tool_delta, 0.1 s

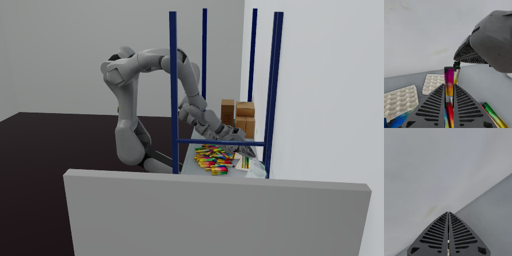R 315 737 1595, 74 67 13, -41 59 -70, 0. L 216 745 1665, 75 56 -35, -39 -7 -92, 17. Camera 824, 0 34 94, 100 0 0

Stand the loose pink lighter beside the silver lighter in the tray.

R500500500500500500500 L506517508499511494486
